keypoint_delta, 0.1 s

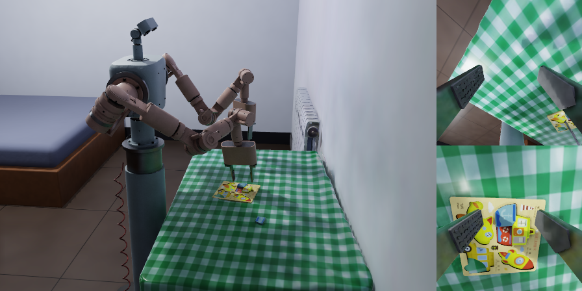R 112 824 1821, 15 97 17, 95 -9 -29, 79. L 138 743 2200, 2 100 2, 60 0 -80, 82. Camera 869, 0 34 94, 100 0 0

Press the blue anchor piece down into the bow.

R501477502496501501505499499 L500500500497500504503500496
